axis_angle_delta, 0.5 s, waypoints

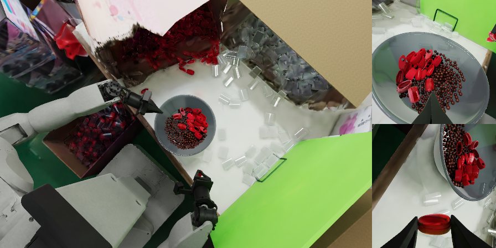R 341 -164 157, 36 46 -81, 76 35 54, 39. L 428 132 151, 32 -88 -36, -87 -43 26, 0. Camera 385 -68 1225, 7 8 -99, 68 -74 -1

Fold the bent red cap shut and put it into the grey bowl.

right position: 2.1 4.4 1.6; rotation: 0.98 0.10 0.16 14.1; gripper: 2.9
left position: 1.5 -5.2 1.9; rotation: -0.75 -0.18 -0.64 14.6; gripper: 0.0
